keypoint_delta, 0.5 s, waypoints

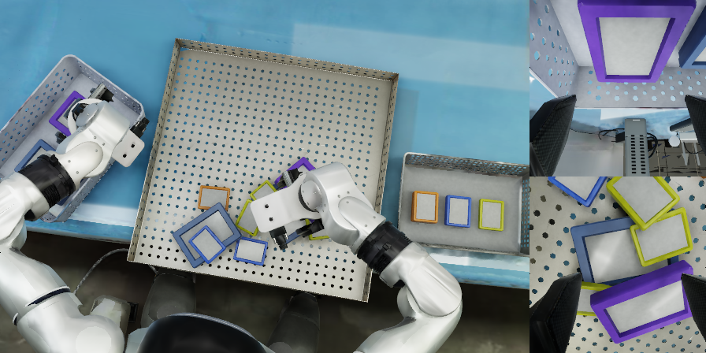R 45 903 124, -25 97 -3, -37 -6 93, 72. L -298 871 267, -48 81 34, -59 -1 -81, 78. Camera 966, 0 98 19, 100 0 0

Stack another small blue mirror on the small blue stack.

R357506468535486467475501441 L500500500497500496503500504
